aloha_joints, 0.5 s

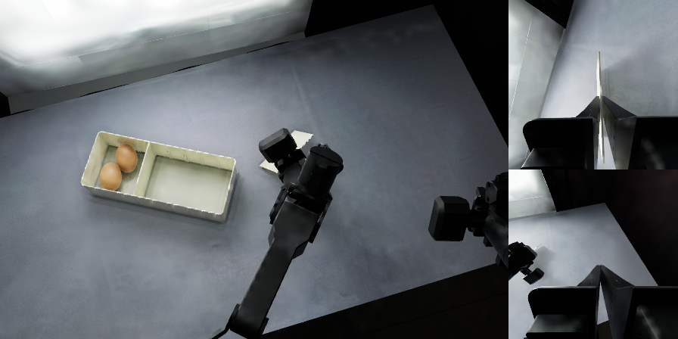R joints -17 71 73 -45 0 -1, 337 -353 274, 71 -22 -67, -29 -96 1, 0. L joints -41 153 132 -21 -24 41, 553 -138 49, 77 -14 -62, -62 -38 -68, 1. Camera 225 29 974, 32 -9 -94, -26 -97 0
[-0.713, 2.678, 2.300, -0.369, -0.412, 0.707, 0.01, -0.296, 1.239, 1.282, -0.780, -0.002, -0.009, 0.00]

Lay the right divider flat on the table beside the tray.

[-0.713, 2.681, 2.299, -0.368, -0.412, 0.706, 0.85, -0.296, 1.239, 1.282, -0.780, -0.002, -0.009, 0.00]
